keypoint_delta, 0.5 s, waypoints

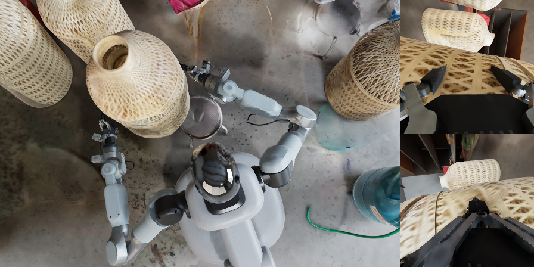R -200 1463 584, -78 28 56, 16 95 -25, 0. L -547 1466 355, -16 17 97, -13 -98 15, 92. Camera 1963, -7 98 16, 100 7 0

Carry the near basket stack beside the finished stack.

R551488499506493511505493512 L551489566540491503535492507
